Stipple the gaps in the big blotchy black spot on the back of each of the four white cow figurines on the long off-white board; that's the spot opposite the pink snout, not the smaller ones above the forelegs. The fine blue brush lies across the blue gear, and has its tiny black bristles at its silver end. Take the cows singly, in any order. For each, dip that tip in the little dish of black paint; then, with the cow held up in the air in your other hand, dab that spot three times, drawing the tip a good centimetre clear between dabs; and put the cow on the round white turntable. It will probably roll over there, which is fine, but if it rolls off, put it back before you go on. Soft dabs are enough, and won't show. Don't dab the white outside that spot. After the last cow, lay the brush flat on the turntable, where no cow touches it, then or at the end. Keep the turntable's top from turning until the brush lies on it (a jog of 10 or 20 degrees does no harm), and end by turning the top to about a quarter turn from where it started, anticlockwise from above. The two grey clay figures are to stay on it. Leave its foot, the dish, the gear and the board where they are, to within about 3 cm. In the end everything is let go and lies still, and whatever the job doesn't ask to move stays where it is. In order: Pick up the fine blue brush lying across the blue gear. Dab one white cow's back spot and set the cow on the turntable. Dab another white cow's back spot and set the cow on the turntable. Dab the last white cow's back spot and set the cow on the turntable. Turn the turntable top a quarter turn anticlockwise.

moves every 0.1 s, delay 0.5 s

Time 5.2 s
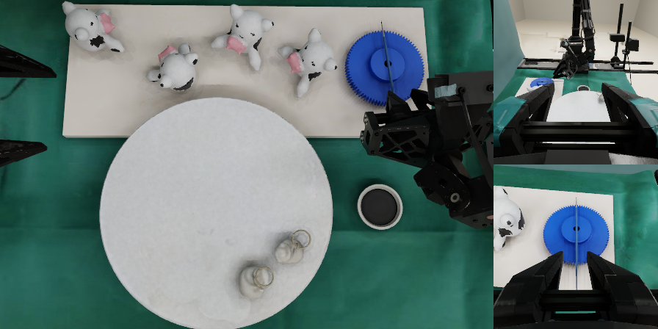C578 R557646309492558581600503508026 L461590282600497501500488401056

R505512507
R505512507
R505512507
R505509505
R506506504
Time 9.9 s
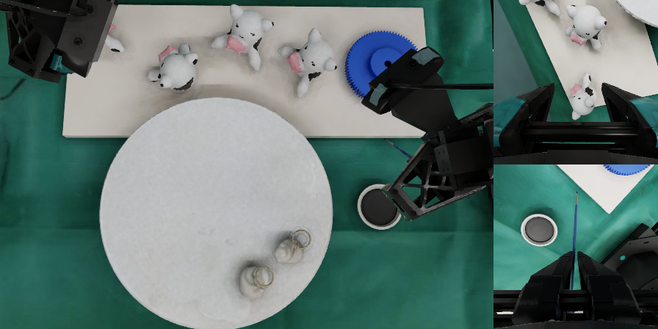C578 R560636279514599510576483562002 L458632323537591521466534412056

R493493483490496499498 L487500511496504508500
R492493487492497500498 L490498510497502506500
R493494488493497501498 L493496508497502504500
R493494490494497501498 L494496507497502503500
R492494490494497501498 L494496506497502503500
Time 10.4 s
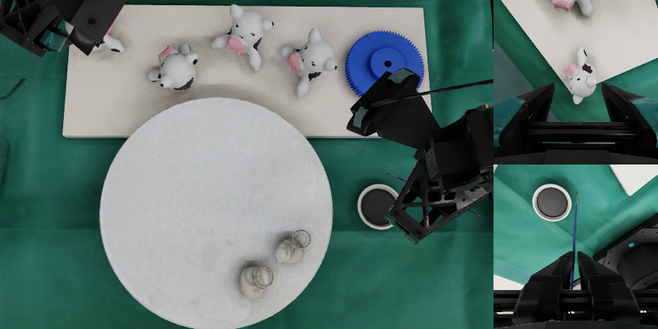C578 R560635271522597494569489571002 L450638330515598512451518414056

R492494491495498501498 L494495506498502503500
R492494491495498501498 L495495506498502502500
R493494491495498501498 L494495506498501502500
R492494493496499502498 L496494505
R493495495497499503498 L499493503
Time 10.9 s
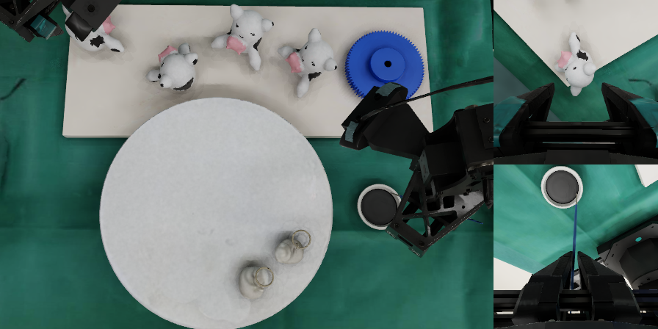C578 R561634266526596486565493576002 L445640333503600504446505416056

R492495496498499503498 L501493502
R492495496498500503498 L501492503
R492496496498500503498 L501493502
R492496497498500503498 L501495501
R494496498 L501496500
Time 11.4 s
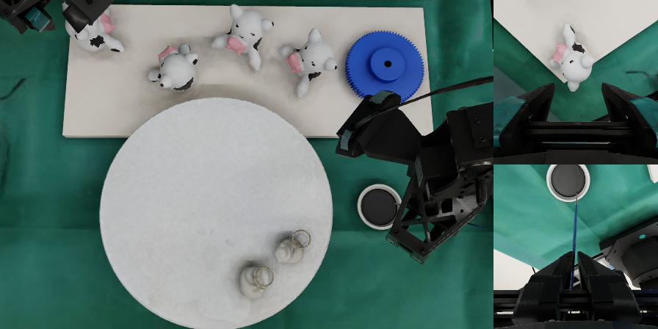C578 R561634265528594483564495577002 L442641334499600500444499417056

R496498499 L500498500
R498499499
hold
hold
hold
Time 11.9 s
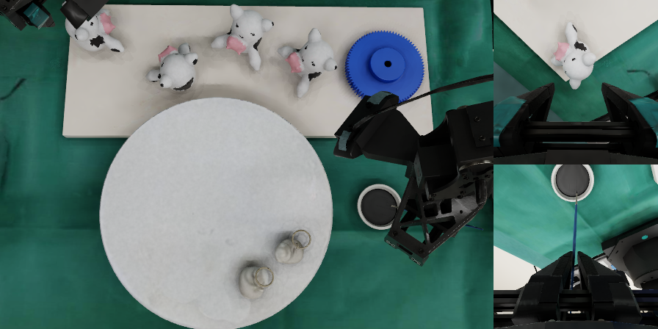C578 R559633264527595481563497577002 L443639335500600501444501417056

hold
L501504499
L501507499
L501509498500501500500
L500512497
L499515495
L499516495498501502500
L499513495498501502500
L499510495498502502500
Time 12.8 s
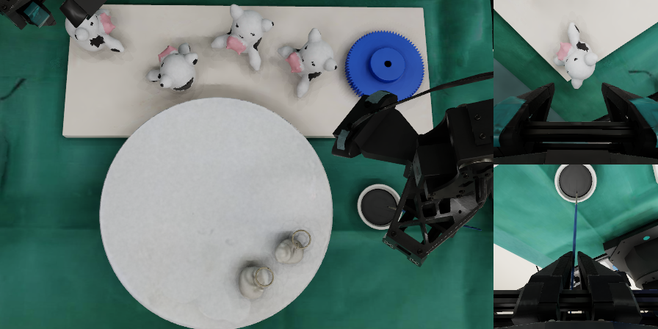C578 R559633264526595481564498577002 L443639336502600503444503417056

L498508494
L498507495
L498507495
L498507495
L499506496
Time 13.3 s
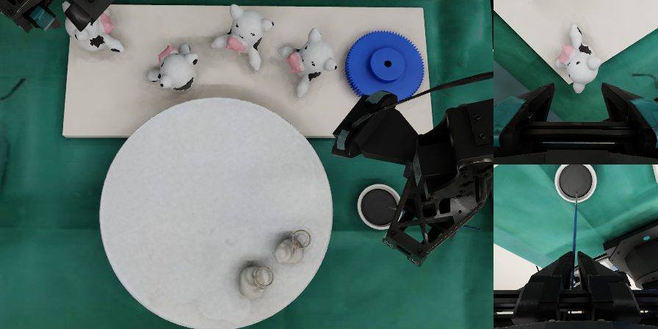C578 R559633264526595481564498577002 L444641336502600503444503417056

L500503497
L500502499
hold
R500501500 L500504500
R500503500 L500506500
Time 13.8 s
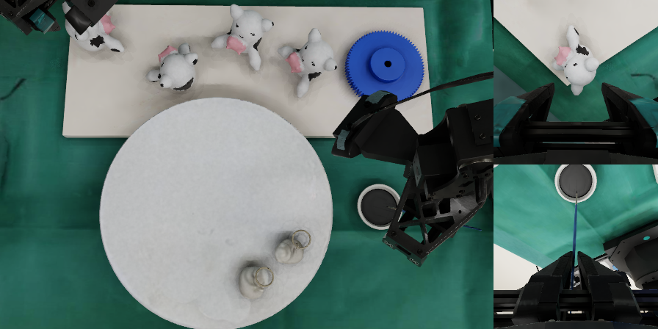C578 R559633264526595481564498577002 L443643335501600501443502418056

R500504499 L500507499
R500505499 L500508499
R500506499 L500509500
R501506499 L500509500
R502505499 L500506500
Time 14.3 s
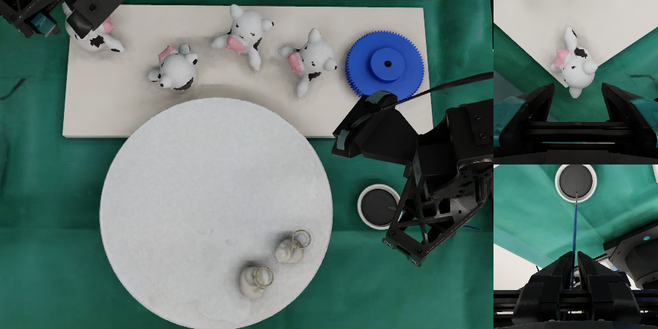C578 R559633264526595481564498577002 L443644335500600501443501418056

R502507500 L501505500
R502509500 L500507500
R502511501 L500508500
R502511502 L500505500
R502511502
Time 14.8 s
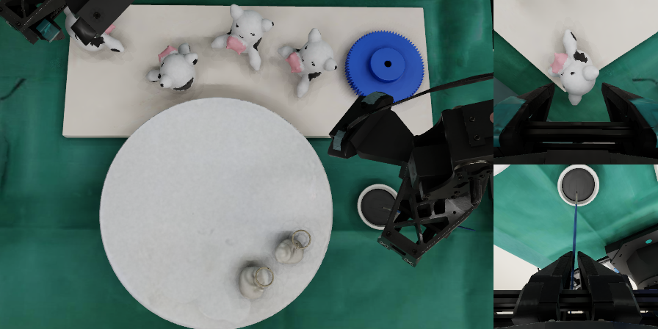C578 R558634264525595481564499577002 L443648334500600501443501418056

R502508502
R503506502
R503505502
R503505502
R503505502
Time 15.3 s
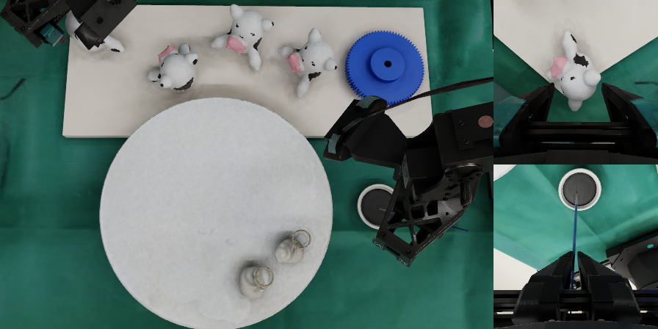C578 R557637264525595481563499577002 L443650334500600501443501418056

R503505502
R503505502
R504505502
R503505502
R503505502
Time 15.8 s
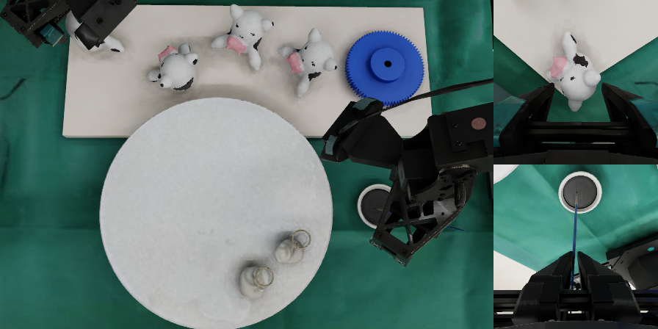C578 R557638264525595481563499578002 L443650334500600501443501418056

R503505502
R503505502
R503505502
R503505502
R500500500500500500498 L500500500
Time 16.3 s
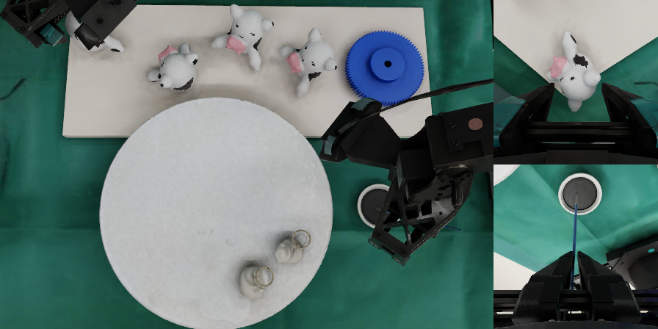C578 R556639264525595481563499578002 L443650334500600501443501418056

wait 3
L500500500500500500460
L500500500500500500460
L500500500500500500460
L500500501500500500460
L500500500500500500460
R501494499 L503485497500496500490
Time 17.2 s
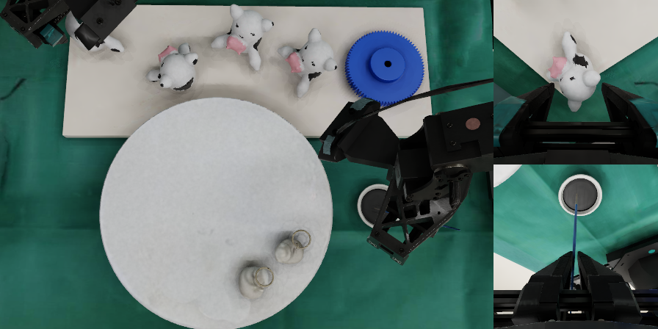C578 R556639264525595481563499578002 L443650334500600501443501418048

R503487497 L506471494499492499490
R502488498 L508473496500494498490
R502482497500499503498 L515477493500489497490
R502477497501498505498 L520480489500483496490
R502476499502496507498 L525480486499479496490
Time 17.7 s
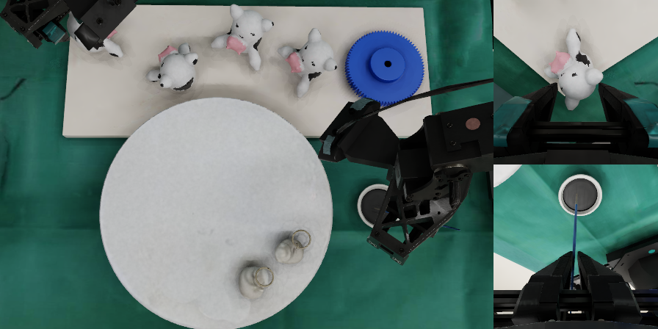C578 R556639264525595481563499578002 L443650334500600500443500418048

R502479501502494509498 L526481485499479495490
R501484503503494510498 L526482485499478495490
R501486504503493510498 L527481485500478495490
R502490504503493510498 L526481485500478495490
R502492505502493509498 L526481485500479495490
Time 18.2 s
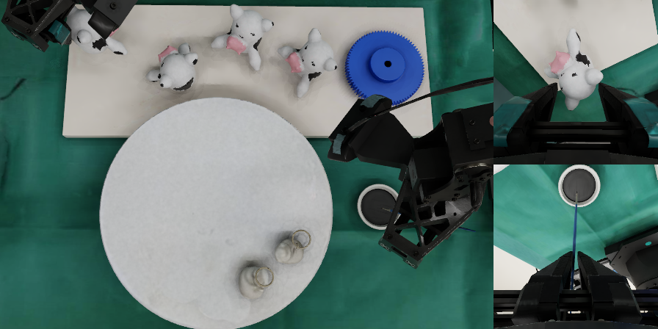C578 R558634263524595482562500579002 L446643329500600498461498408048

R502493505502493509498 L526481485499479495490
R502494505503493509498 L527480484499479494490
R502494505503493509498 L527480484499478494490
R502494505503493509498 L526480485499478495490
R502494505503493509498 L526480485499478495490
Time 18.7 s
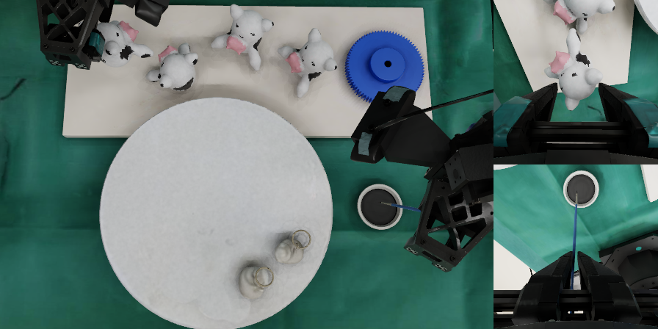C578 R559626265510599487553505585002 L456639321504600496500496400048

R502494505503493510498 L526481485499479495490
R502495505503493509498 L526482484499479495490
R501494505503493509498 L526483484499479495490
R502495505503493509498 L526484484499479496490
R502495505503493509498 L526483484498479496490
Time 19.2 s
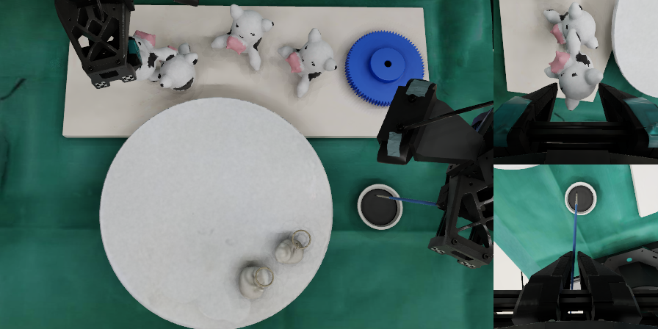C578 R559624266499600491545508589002 L465634314509600496532493406048

R501494505502493509498 L526483484496479496490
R501495505503493509498 L526483484496479496490
R501495505503493509498 L526483484495479496490
R501495505503493509498 L526483483495479496490
R500495505503493509498 L526482483495479495490
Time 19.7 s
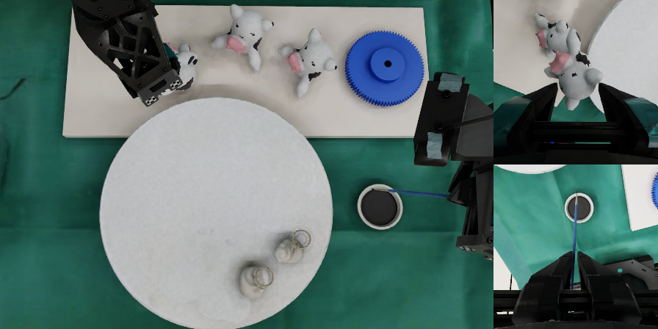C578 R560620268486599494534510594002 L475629306514599497563489423048

R500495505503493509498 L526482483495479495490
R501496505503493509498 L526482483495479495490
R501495506503494509498 L526481483495479495490
R500495506503494509498 L525481483495480496490
R499495506503494508498 L525481483495480496490
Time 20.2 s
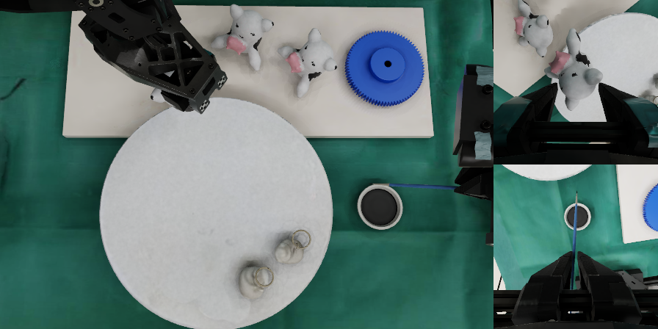C578 R561617270473596495522511597002 L484625298518598495586482451048

R500496506503494508498 L525482484495479496490
R500496507502494509498 L525482483496479495490
R499496507502494509498 L525483483496479495490
R499496506502495508498 L525484483495480495490
R498496505502495508498 L525486483495480495490
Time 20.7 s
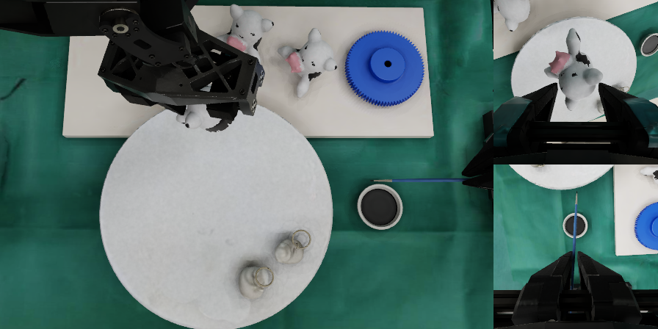C578 R562614272460592495509510599002 L494620291523597493596476486048

R497495505502495508498 L525488483495480495490
R494495505502495509498 L525491483494480495490
R492496505502495509498 L524493483494480495490
R493499503501497505498 L517492490496487496490
R489501502500499503498 L515493491497489496490
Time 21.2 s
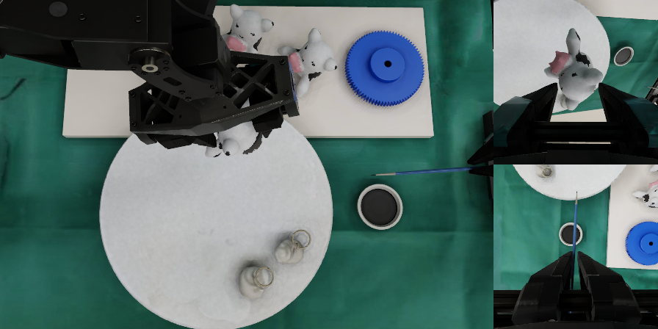C578 R563611274448585494498506600002 L504617284528596494594474522048

R485503500500499502498 L515494492497488496490
R483503500 L516494491497489495490
R487503501500500501498 L513493492498493495490
R489502501 L511492493498494496490
R489501500 L510493495498494496490
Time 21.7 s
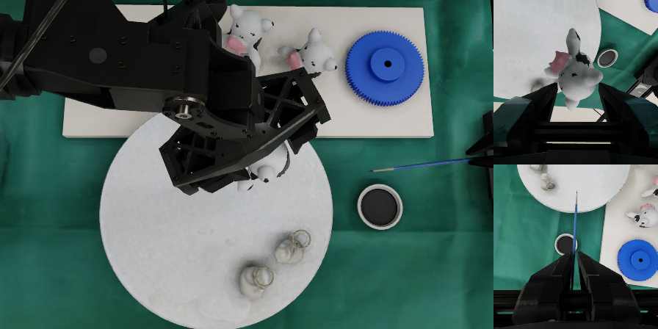C578 R561608276438578492489502599002 L512618278531595494582476552048

R489501500 L510493495498494496490
R488500500 L510493495498494496490
R487498499 L510493494498494496490
R489498499 L509491495499495496490
R492497500 L508490497500498496490
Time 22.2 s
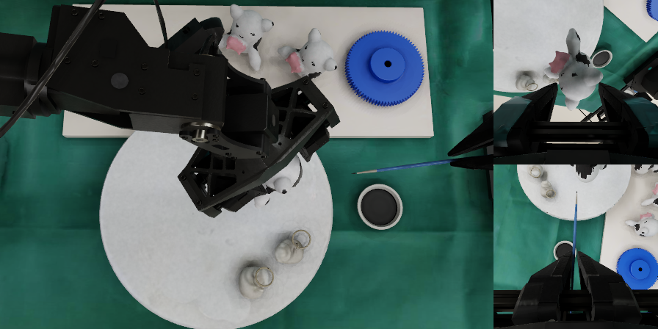C578 R557610276438578491487501599002 L515620275533594495574477564048

R494498500 L506489498500500497490
R495497499 L506488499500500496490
R496497500 L504489499500500497490
R496498500 L504489499501500497490
R497498499 L503490500
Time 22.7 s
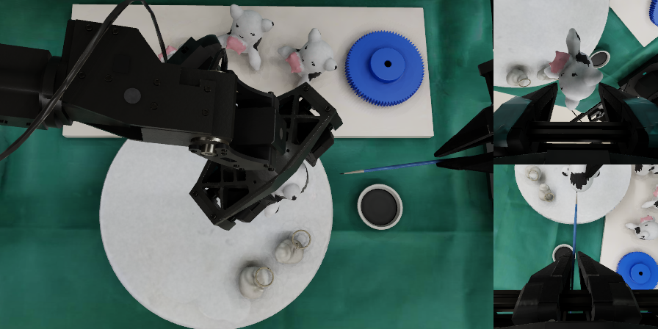C578 R554611276438578491488501599002 L517622274535594495568479571048

R498498500 L502492499
L501494499
L500495499
L500497499
L500497500
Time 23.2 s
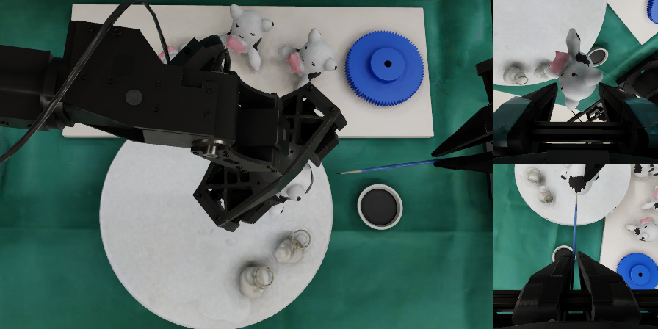C578 R553610276438578491488501599002 L519621274536593495567478571048

L500498500
L500498500
L500498500
L500498500
hold
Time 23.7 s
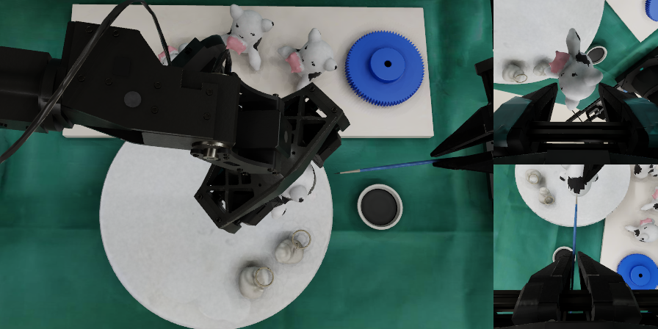C578 R553610276437578491488502599002 L519619273537593496567477570048

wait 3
R497502500
R495503500
R496503499
R495503499
R494504500
R496503500
R495502500
R494503499
R492502499
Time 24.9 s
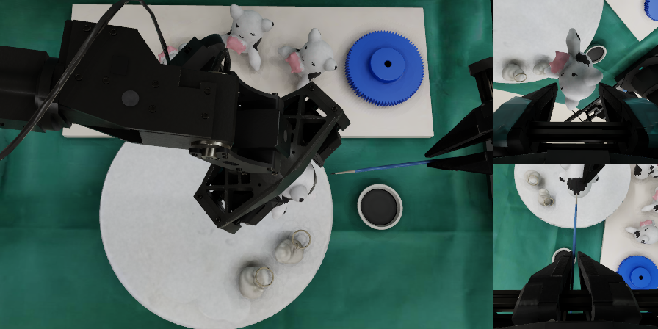C578 R552611276437578491488501599002 L519619273537593496567477570048

R491502500
R494502499
R497501499
R498500500
R498500500
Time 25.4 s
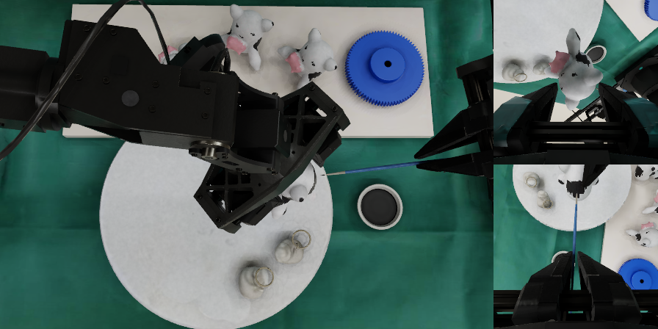C578 R549612275438578491488501599002 L519619273537593496567477570048

R498500500
R498501499
R498500499
R500500500
hold
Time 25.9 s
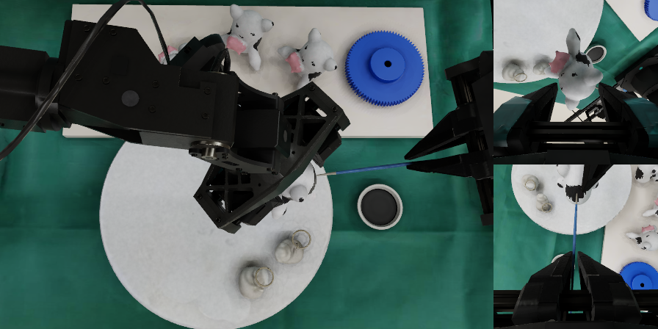C578 R547613275438578491488501599002 L519619273537593495567477570048

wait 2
R508498500
R516495500
R522495501
R525498500
R512503500 L499501501
R500507499
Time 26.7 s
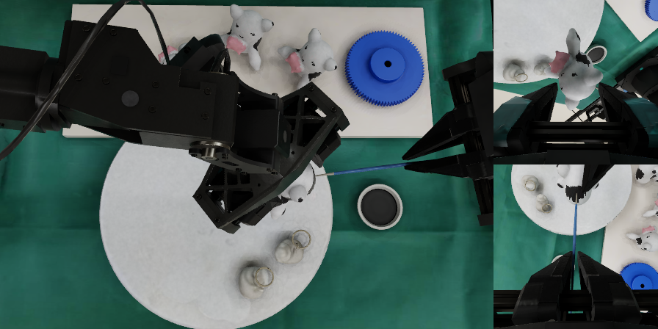C578 R547613275438578491488501599002 L519619273537593495567477570048

R497509499
R495507499
R494507499
R492506499
R492504499
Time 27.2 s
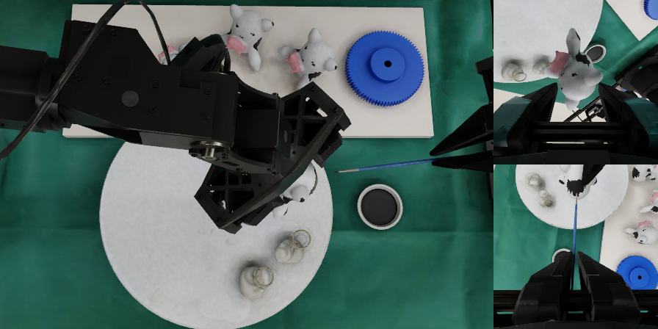C578 R552609276436576492488501599002 L519619273538593495567476570048

R493503499
R493502499
R493502499
R496501499
R498500499
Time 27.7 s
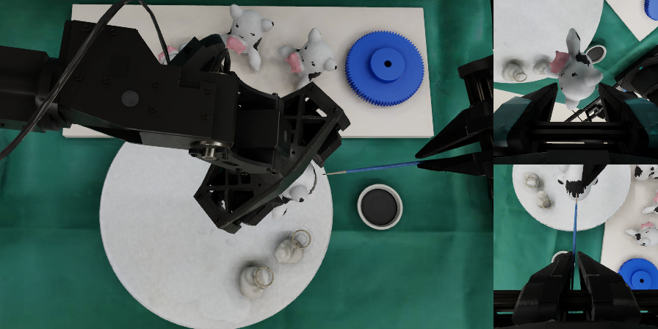C578 R549612275437577492489501599002 L519619273537593495567477570048

hold
hold
hold
hold
hold
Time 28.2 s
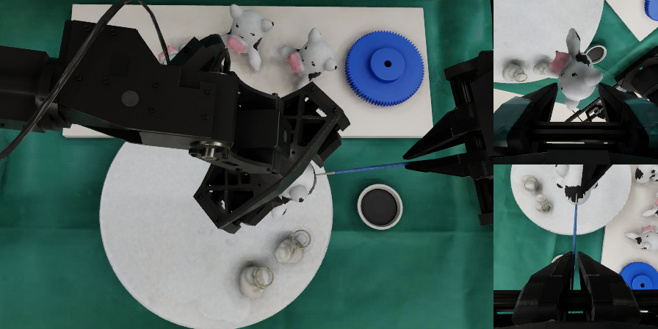C578 R547613275437578492489501599002 L519619273537593495567477570048

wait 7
R504499500
R508498500
R510497500
R511498500
R512500501
R513501501
R513503501
R510506501
R508507501
R506507501
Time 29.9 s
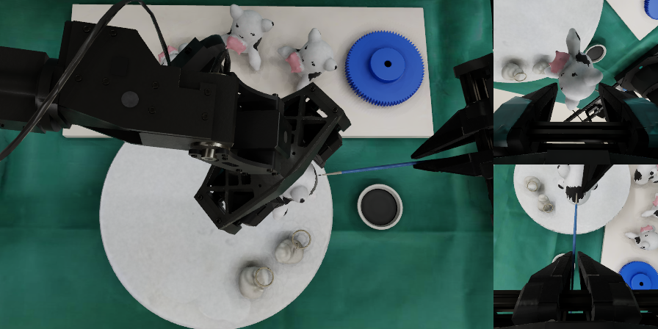C578 R549611275436577491488501599002 L519619273538593495567476570048

R505507501
R505507501
R505507501
R504505501
R502503501
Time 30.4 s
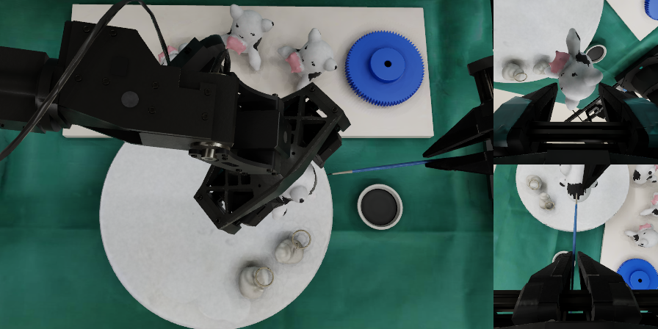C578 R551609275436576491488501599002 L519619273537593495567476570048

R501502500
hold
hold
hold
hold
R498500500
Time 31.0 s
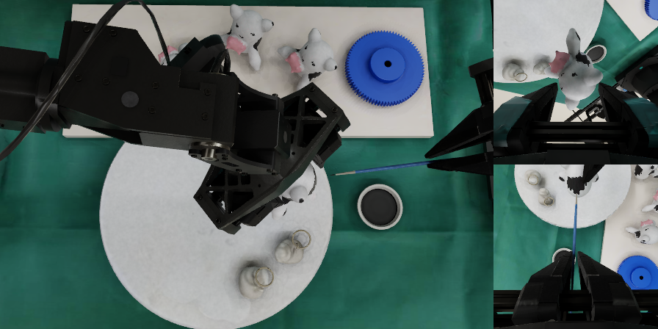C578 R552611275437577491488501599002 L519619273537593495567477570048

R495500500
R493500500
R492500500
R491498500
R490498500
R490497500
R490496500
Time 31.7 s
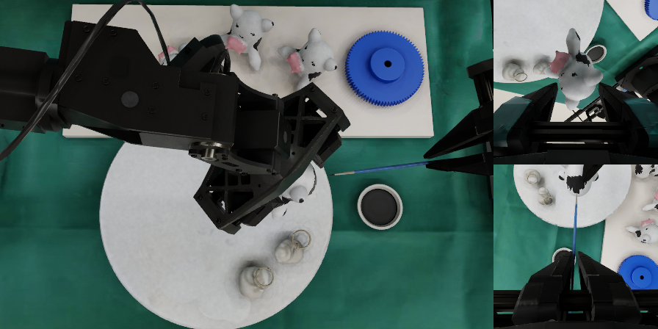C578 R551612275438578491488502599002 L519619273537593495567477570048

R492496500
R493495500
R493495500
R494496500
R494495500
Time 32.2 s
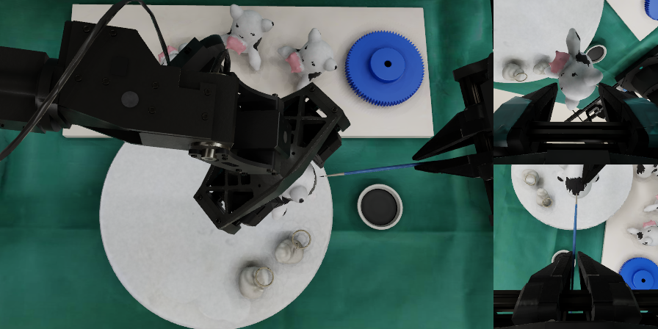C578 R549613275438578492489502599002 L519619273537593495567477570048

R494495500
R494495500
R494495500
R494495500
R494495500
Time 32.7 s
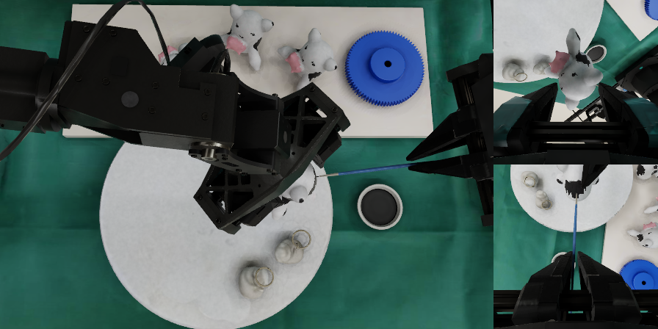C578 R548614275438578492489502599002 L519619273537593495567477570048

R494495500
R500500500500500500498
R500500500
hold
hold
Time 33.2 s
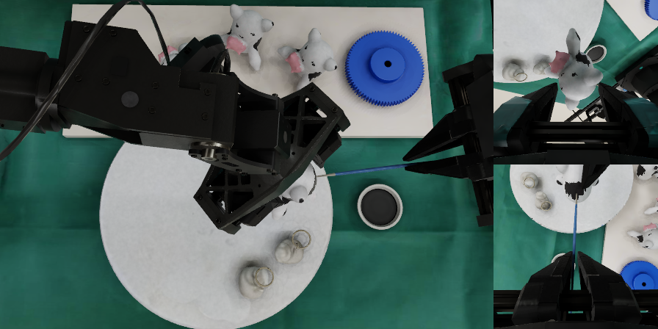C578 R547614275439578492489502599002 L519619273537593495567477570048

R507498500
R514496501
R524493501 L500513500499494500490
R530491501 L501525500498488501490
R521494501 L500523499498491502490
R520496501 L498527497499496503490
R520495501 L497533497500498504490
R521495501 L497535497500498504490
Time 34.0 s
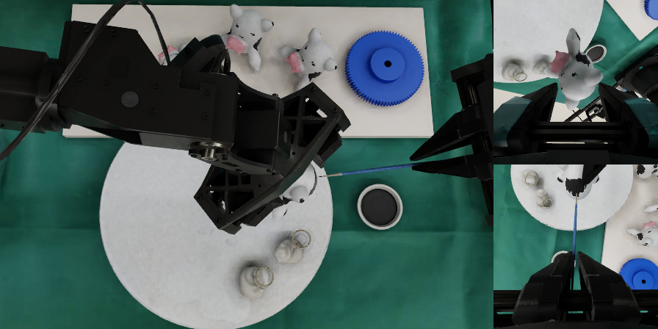C578 R550613275438578492488502599002 L519619273538592496566476571048

R518496501 L497531497500498504490
R514498501 L497526497500499503490
R512499500 L497522497500500503490
R510499501 L496520497500500503490
R509499500 L496519498500500504490
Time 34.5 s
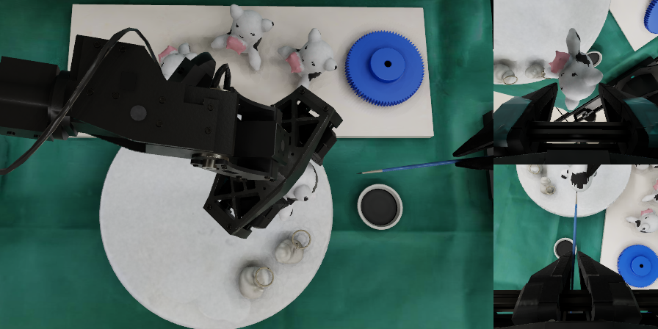C578 R560610276438578492488502599002 L520625274540592498557477579048

R508499500 L496518497500501504490
R508499500 L496519497500501504490
R506500500 L496518498500500504490
R504501501 L495517498500500504490
R502501500 L495515498500501503490
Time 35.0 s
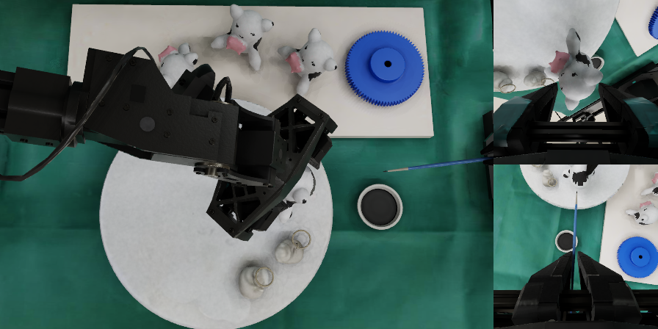C578 R566608276438578491488502599002 L521630274540592498555477580048

L495514498500501503490
L496513498500500503490
L496512498500500504490
L497510498500501503490
L498506498
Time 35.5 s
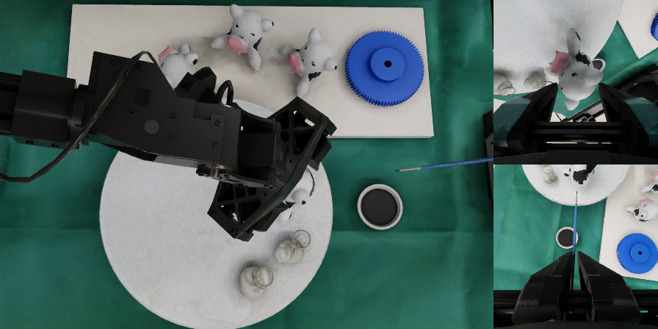C578 R569607276438578491488502599002 L521631274540592498556478580048

L498504499
L499502499
hold
hold
hold
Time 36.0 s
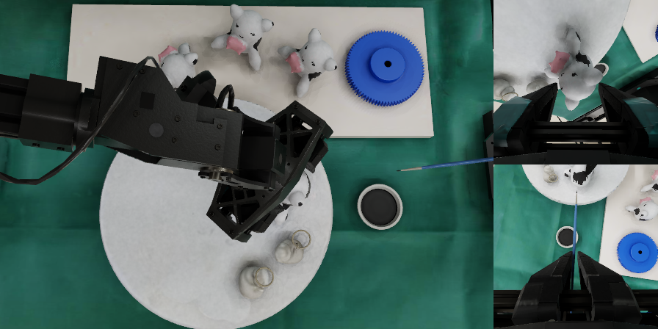C578 R569608276438578491488502599002 L520634274538593498556479580048

L500500500500500500514
L500500500501500500509
L500500500500500500507
hold
hold
